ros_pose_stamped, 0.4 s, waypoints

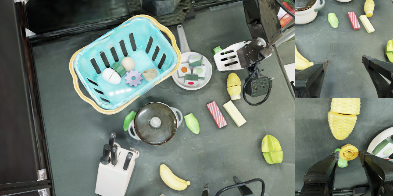R -128 -206 38, 8 -12 -99, 99 8 7, 33. L -6 102 80, -14 -80 -58, -97 0 23, 58. Camera 167 26 759, -7 -25 -97, -97 24 1
right_pose: {position: {x: -0.1283, y: -0.2056, z: 0.0383}, orientation: {x: 0.680, y: 0.730, z: -0.015, w: 0.070}}
right_gripper: {position: 0.0329}
left_pose: {position: {x: -0.0063, y: 0.1025, z: 0.0799}, orientation: {x: 0.663, y: -0.592, z: 0.242, w: 0.391}}
left_gripper: {position: 0.0578}

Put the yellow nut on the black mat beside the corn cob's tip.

right_pose: {position: {x: -0.1283, y: -0.2057, z: 0.0295}, orientation: {x: 0.680, y: 0.729, z: -0.015, w: 0.071}}
right_gripper: {position: 0.0221}
left_pose: {position: {x: -0.0062, y: 0.1024, z: 0.0801}, orientation: {x: 0.662, y: -0.592, z: 0.242, w: 0.390}}
